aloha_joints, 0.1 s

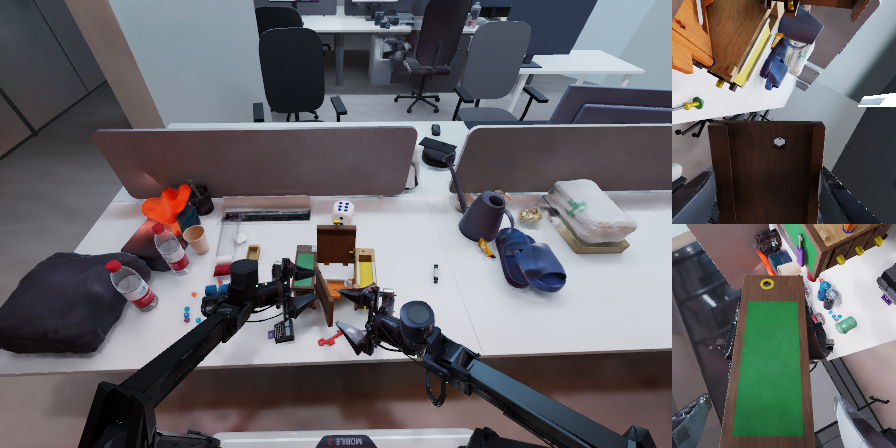R joints 46 66 45 8 -10 110, 257 4 261, 53 82 -24, -46 4 -89, 82. L joints -15 82 51 10 51 -95, 344 69 224, 35 -91 -23, 45 -5 89, 66. Camera -57 29 865, 69 -2 -72, -2 -100 1
[-0.265, 1.426, 0.895, 0.175, 0.889, -1.661, 0.74, 0.803, 1.146, 0.777, 0.139, -0.171, 1.914, 0.92]

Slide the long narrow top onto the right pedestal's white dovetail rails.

[-0.265, 1.426, 0.895, 0.175, 0.889, -1.661, 0.57, 0.808, 1.202, 0.801, 0.186, -0.169, 1.917, 0.94]
